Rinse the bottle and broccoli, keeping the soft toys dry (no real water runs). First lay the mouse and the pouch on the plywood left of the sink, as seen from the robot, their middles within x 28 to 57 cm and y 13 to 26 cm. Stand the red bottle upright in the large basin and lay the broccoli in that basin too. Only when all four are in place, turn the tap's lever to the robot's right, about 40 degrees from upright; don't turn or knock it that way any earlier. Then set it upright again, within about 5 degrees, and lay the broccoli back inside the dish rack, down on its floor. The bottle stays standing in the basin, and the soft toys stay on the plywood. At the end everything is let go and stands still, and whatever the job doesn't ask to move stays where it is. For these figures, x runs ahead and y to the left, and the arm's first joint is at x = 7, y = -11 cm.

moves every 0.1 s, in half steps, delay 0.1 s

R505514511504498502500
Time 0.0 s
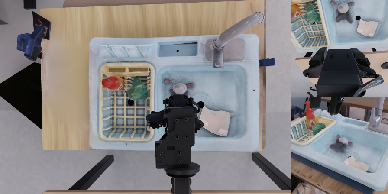C597 R491647230491597479401494513056

R515536531508500503500
R522550540512498503500
R525558544512498503500
R525564542510498503500
R524562538510498503500
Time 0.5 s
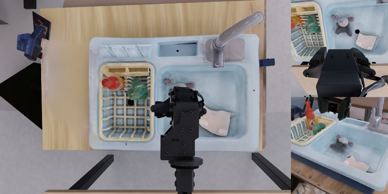C597 R493655239491599492401491506056

R517544524
R514540517502502504500
R512544519506500503500
R512544515504500504500
R509540511502502504500
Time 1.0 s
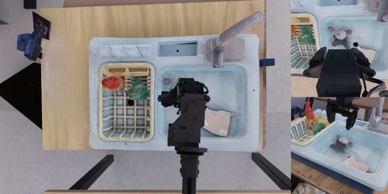C597 R495664243490599499401490501056

R509534507
R509530507500502502500
R507528507
R507526505
R506526503
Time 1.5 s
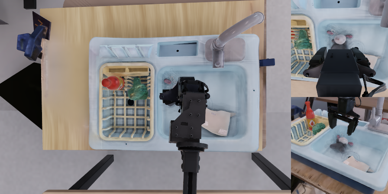C597 R495668244489599501401489501056

R504528504
R504522502
R506516501
R506512503
R507512505
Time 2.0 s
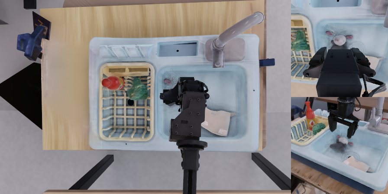C597 R495670244489599500401489501056

R507512505
R506512503
R504508504
R504504502
hold
hold
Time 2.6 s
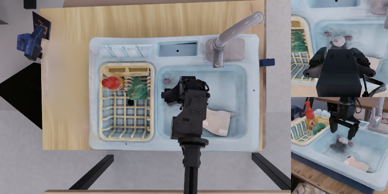C597 R496672244488599500401488502056

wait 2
R498514500
R494530501
R494540497
R491538495500500502500
R494524497
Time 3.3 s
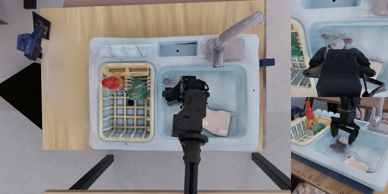C597 R495678245488599501401488503056

R494520497
R496520498
R496518496
R496516498
R496516498
